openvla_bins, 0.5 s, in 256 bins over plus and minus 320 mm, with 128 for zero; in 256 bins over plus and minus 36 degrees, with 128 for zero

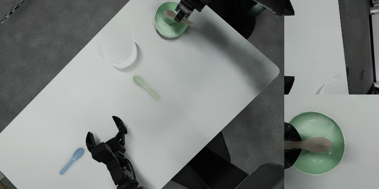R 155 -321 787, -4 -5 100, 59 -81 -1, 14. L -164 115 763, -43 -64 64, 83 -55 1, 105. Camera 880, 0 -6 -100

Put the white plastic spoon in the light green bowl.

129 129 144 128 128 128 0 128 128 128 128 128 128 255
